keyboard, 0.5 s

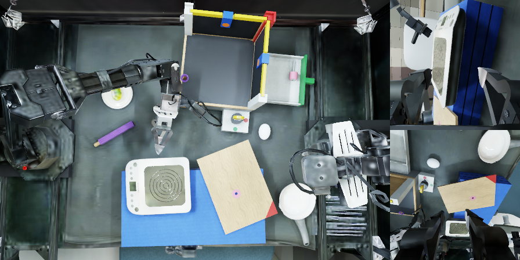R 261 551 -30, -31 95 -5, 14 -1 -99, 32. L -87 728 9, -13 33 -94, -13 93 34, 63. Camera 848, 2 100 8, 100 -2 0

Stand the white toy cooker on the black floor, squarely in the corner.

L> d6 f11 w5 k6 e1 l6
